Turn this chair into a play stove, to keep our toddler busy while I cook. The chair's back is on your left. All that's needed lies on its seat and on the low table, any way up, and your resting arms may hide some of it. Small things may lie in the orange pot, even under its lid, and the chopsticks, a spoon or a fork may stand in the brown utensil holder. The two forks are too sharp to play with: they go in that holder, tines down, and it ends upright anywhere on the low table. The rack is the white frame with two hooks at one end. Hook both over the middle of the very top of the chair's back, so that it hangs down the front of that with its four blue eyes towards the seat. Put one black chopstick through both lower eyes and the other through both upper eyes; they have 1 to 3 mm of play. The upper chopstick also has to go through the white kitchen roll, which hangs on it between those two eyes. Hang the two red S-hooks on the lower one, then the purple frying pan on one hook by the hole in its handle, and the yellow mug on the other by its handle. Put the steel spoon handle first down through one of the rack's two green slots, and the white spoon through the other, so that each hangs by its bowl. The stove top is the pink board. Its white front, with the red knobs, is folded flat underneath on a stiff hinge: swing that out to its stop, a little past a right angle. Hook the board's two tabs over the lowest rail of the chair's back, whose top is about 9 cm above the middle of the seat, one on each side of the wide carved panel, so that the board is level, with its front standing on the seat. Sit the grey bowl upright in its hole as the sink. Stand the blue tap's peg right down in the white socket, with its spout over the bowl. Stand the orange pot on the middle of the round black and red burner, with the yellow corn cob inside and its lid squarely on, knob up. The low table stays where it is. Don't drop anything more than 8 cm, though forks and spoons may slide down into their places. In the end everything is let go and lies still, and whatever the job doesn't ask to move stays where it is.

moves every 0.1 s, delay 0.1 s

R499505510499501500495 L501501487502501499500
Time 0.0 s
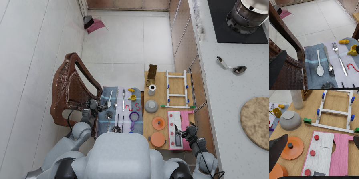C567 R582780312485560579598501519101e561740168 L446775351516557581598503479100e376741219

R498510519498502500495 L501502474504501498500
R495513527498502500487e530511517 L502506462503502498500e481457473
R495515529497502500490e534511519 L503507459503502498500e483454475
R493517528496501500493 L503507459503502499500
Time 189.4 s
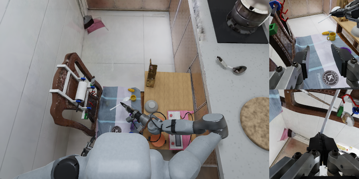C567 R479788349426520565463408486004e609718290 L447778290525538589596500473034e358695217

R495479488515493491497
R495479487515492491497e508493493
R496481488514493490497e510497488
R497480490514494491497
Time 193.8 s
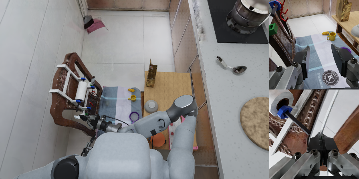C567 R423743313408506538474561425004e574716315 L447778290525538589596500473034e358695217

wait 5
R498505501498501498497
R496511504496502497497
R494514505495502497497
R494516506495503496497
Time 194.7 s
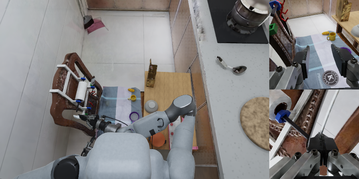C567 R422746314409510539474559424004e572717315 L447778290525538589596500473034e358695217

R496510504497502498497e498513496
R497507503497501499497e500513495
R498510505496502498497
R498509506497502498497
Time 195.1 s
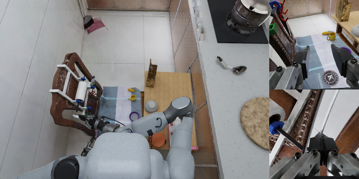C567 R420750315410515541474556421004e571721314 L447778290525538589596500473034e358695217

R497506503498501498497
R499506503
R499506502499501499497e501511495
R499508502e502513494
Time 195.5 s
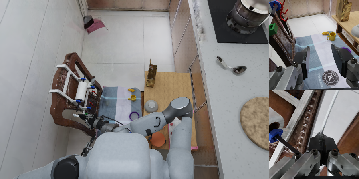C567 R419752316411518542474555420004e570722314 L447778290525538589596500473034e358695217

R500507502498501500497
R501507503
R501504502
R501503502
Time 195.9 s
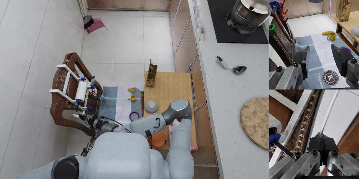C567 R419754317411519542473553420004e570726313 L447778290525538589596500473034e358695217

R501503501
R501503501
R501502501
R501502500
R501502500
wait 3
R503502499501500498497
R505502498502501497497
R505502499500501498497
R503503500498502499497
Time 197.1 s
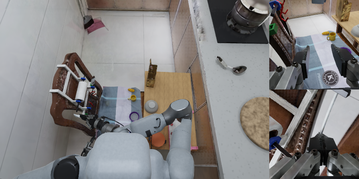C567 R420756317412521543474555421004e570726312 L447778290525538589596500473034e358695217

R502505503497503499497
R500505503496503500497
R499506503496503500497
R499506504496504500497
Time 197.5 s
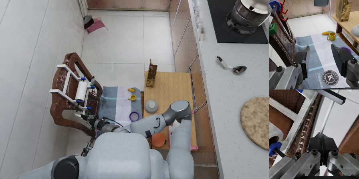C567 R421758318414524546472552419004e570728312 L447778290525538589596500473034e358695217

R499505505496504500497
R499505505495503500497
R499507506494504500497
R499508506494505499497
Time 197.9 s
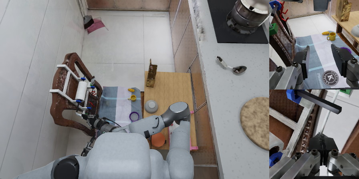C567 R421761320417528548468547418004e569731310 L447778290525538589596500473034e358695217

R499508505494505499497
R499506504494505500497
R499505504495504500497
R499503502496503500497e493497504
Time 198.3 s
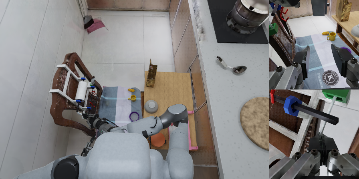C567 R421765321421534551463540416004e566735309 L447778290525538589596500473034e358695217

R499503503497503500497e493495506
R499503503497503499497
R499505503496503499497
R499502503497502500497
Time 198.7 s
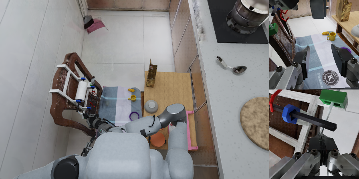C567 R421767322423537552460536416004e564735309 L447778290525538589596500473034e358695217

R499501502
Re497495504
Re497495504
hold
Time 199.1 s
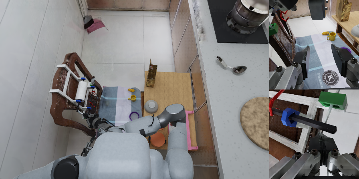C567 R421768323424538553459534416004e564735309 L447778290525538589596500473034e358695217

hold
hold
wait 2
R500500500500500500536
R500500500500500500536
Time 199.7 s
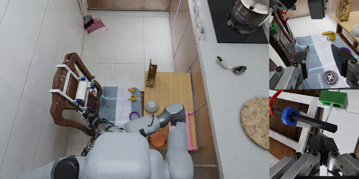C567 R421767323424538553459534416007e563734310 L447778290525538589596500473034e358695217

R500500500500500500529
R500500500500500500511
hold
hold
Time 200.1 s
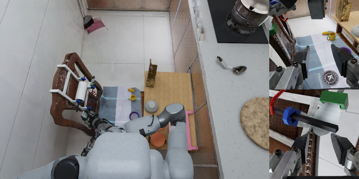C567 R421767323424538553459534416038e563734310 L447778290525538589596500473034e358695217

hold
hold
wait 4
R508493496500498500500
R516487493500495500500
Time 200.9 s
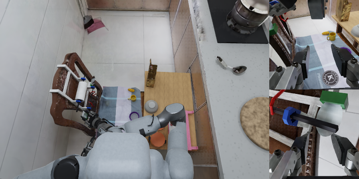C567 R421767323424538552459534415039e565733310 L447778290525538589596500473034e358695217

R523482491500493500500
R526479490500492500500
R528493499498495497500e533464504
R529507510497497494500e528465503
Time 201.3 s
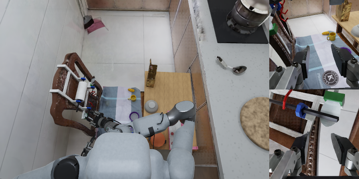C567 R430762320420540545467533412039e576725310 L447778290525538589596500473034e358695217

R527514514497498493500
R526517517497500493500
R524521517496501493500
R525524520496501493500e512478500
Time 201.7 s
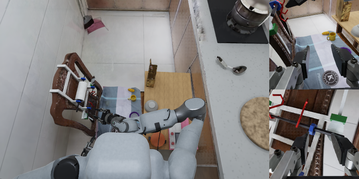C567 R440768325423549541472532409039e585715311 L447778290525538589596500473034e358695217

R516514514498501495500e506481503
R517514515498501495507
R520519515496501494507
R526524521495502492505
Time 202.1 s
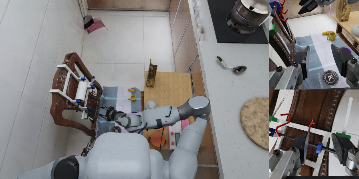C567 R447775330427557539474529408042e588709311 L447778290525538589596500473034e358695217

R516514514498501495500e502484503
R516514515498501495500e501483503
R520520515496500493500
R524523521496501492500
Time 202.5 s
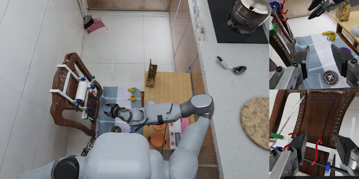C567 R454782336433565536476527407045e590703311 L447778290525538589596500473034e358695217

R517514515498501495500
R517515514498501496507
R520520515496501494507e498484504
R526524522496502492505e495481505
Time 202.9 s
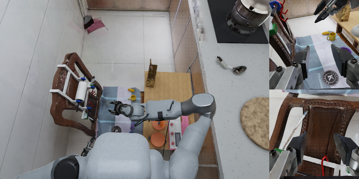C567 R461789341438571533477524406048e590700311 L447778290525538589596500473034e358695217

R516513515498501495500
R516514513497501495500
R519520514496500494500
R525523521496501492500
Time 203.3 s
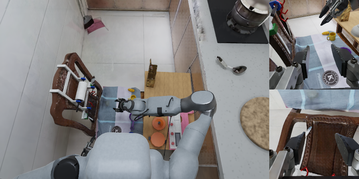C567 R468796347445578530478521405051e589695313 L447778290525538589596500473034e358695217

R516514514498501495500e492487506
R515513514498501496506e490486506
R520519515497500493506
R526524521496501492500
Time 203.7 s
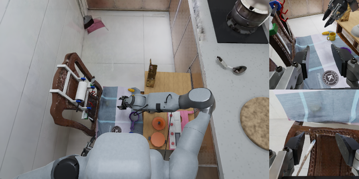C567 R475803353452583527479519404054e586692315 L447778290525538589596500473034e358695217

R515514514497501495500
R517515515498501495500
R519519515496500494500e485492507
R526524520496501492500e481492509
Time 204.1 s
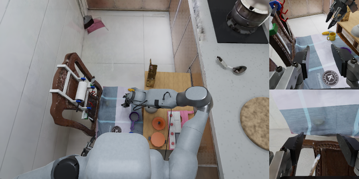C567 R482810358459588523479515403056e582691317 L447778290525538589596500473034e358695217

R517513515498501495500
R517514514498501495506
R520519514496501494506
R525524520496501492505
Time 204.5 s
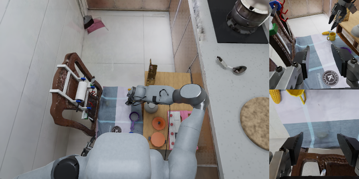C567 R489817364466592519480513403059e576689319 L447778290525538589596500473034e358695217

R517516513497501495500
R515515513497501495500
R517517512497500495500
R518518514497500494500
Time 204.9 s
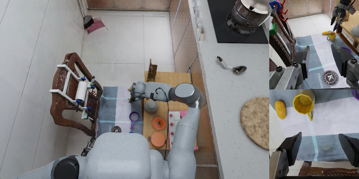C567 R496824370473595515480510402062e571691321 L447778290525538589596500473034e358695217

R517515511497501495500
R511510509499501497500
R510509507499501497505
R508508504498500497505
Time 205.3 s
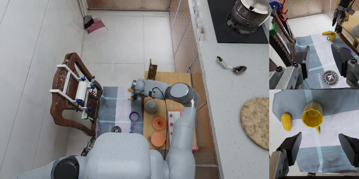C567 R502829374479597512479508402063e567693322 L447778290525538589596500473034e358695217

R506507504
R506506504
R505506502499500498500
R504505502
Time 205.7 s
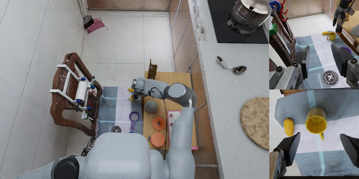C567 R504831376481598511480507402067e565695322 L447778290525538589596500473034e358695217

R504505502
R506505502499500498500
R504504500
hold
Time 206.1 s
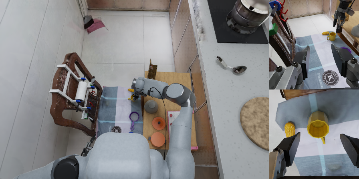C567 R505832377483598510480507402067e563696323 L447778290525538589596500473034e358695217

R501501499e504504499
R501501498e504504499
hold
hold
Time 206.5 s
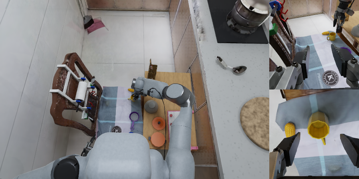C567 R505833377484598510480507402067e563697323 L447778290525538589596500473034e358695217

hold
R498509500499499501500
R497518501499498502500
R497525503499498502500
R498525503499498501500
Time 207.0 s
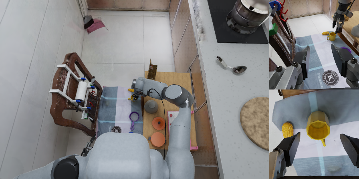C567 R504837377482598509482505402067e562700322 L447778290525538589596500473034e358695217

R499521503
R499517503500499500500e497521496
R499514502e500520495
R496511501
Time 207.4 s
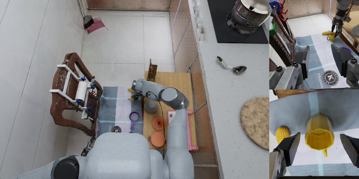C567 R504845378481598508485505401067e558708322 L447778290525538589596500473034e358695217

R499509501
R498505501
R498504501
R498504501e501511497
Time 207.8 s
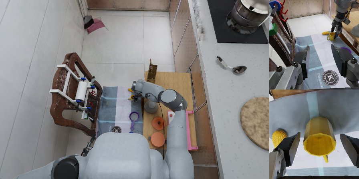C567 R503848378481598508484504401067e558712321 L447778290525538589596500473034e358695217

R498506501e501513496
R496507499
R499506501
R498503501500500501460
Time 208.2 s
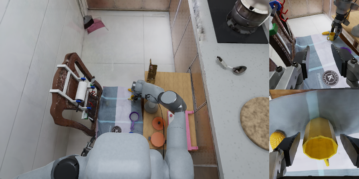C567 R503850378481598508484505401067e558715320 L447778290525538589596500473034e358695217

R498501500500500501460
R499500500500500500460
R499500500500500500460
R500500500500500500460
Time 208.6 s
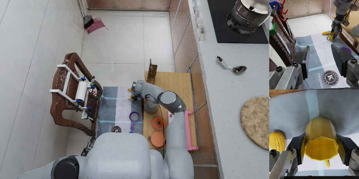C567 R503851378480598508484504401046e557716319 L447778290525538589596500473034e358695217

R500500500500500500460
R499500500
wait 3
R500489501
R500478501
R493465501501501504490
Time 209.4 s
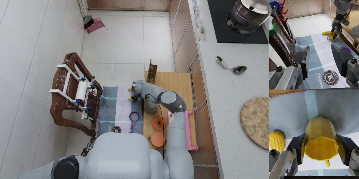C567 R503849378481598507484504401046e559714320 L447778290525538589596500473034e358695217

R486459500503501508490
R476464496505502513490
R469471494506503516490
R466476490506503517490
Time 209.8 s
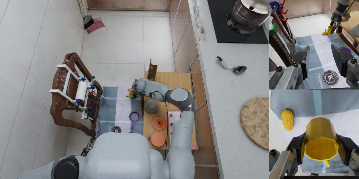C567 R497835379469594514480508402046e570707319 L447778290525538589596500473034e358695217

R466476490506504517490e531511485
R466476490506504517490e528514484
R466476491506503518490
R466475491506503518490
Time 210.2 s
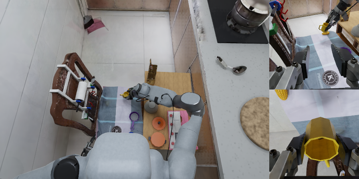C567 R484825377449582525472511405046e581711314 L447778290525538589596500473034e358695217

R469476492506504517490
R468476491506504517490
R468476491505504517490
R469476492505504517490
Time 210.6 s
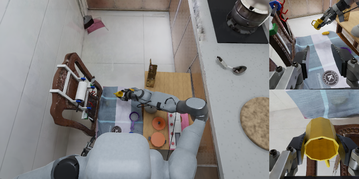C567 R471815375432565535464512407046e587716309 L447778290525538589596500473034e358695217

R470476493506504517490
R470477493507504517490
R470477493506504517490
R470477493506504517490
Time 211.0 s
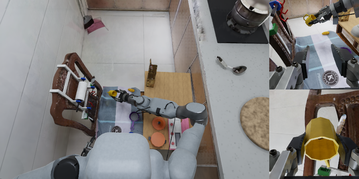C567 R459805373421543544456511411046e588724305 L447778290525538589596500473034e358695217

R468476493506504517490e490528489
R469478492506504517490e486530489
R471478495506504517490
R477483496505503513490
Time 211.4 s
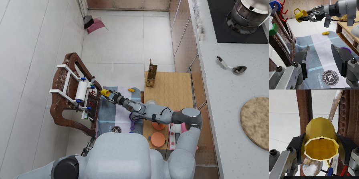C567 R447795371416519552449507414046e584734301 L447778290525538589596500473034e358695217

R482487498504503510490
R492493500502502505490
R497499500
R501499502
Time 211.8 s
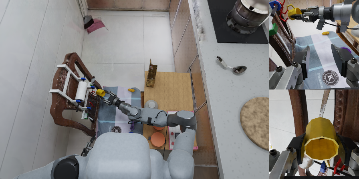C567 R441790369416507554446504416046e579740300 L447778290525538589596500473034e358695217

R501499502
R501499502
R501499501
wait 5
R498499498499503500490
R496498495499507500490
R491498490499505501490
R487500486
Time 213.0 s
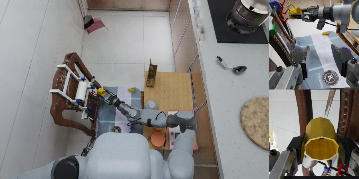C567 R441790370420507560440504420046e578741299 L447778290525538589596500473034e358695217

R489503490498500501490
R490505492496500502490
R489507492494500503490
R489507494494500504490e493511493
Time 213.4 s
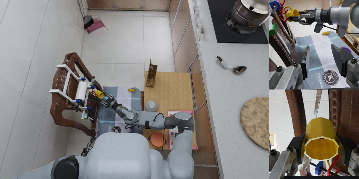C567 R437791366421508560440500420046e576743298 L447778290525538589596500473034e358695217

R491507495492500505490e495512491
R493507496489500506490
R496503498493500504490
R496502498494500503490
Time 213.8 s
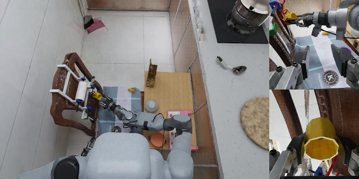C567 R434793364420509559440487421046e574747296 L447778290525538589596500473034e358695217

R495504497493500504490
R494503496492500505490
R494504496492500505490
R494504497492500505490
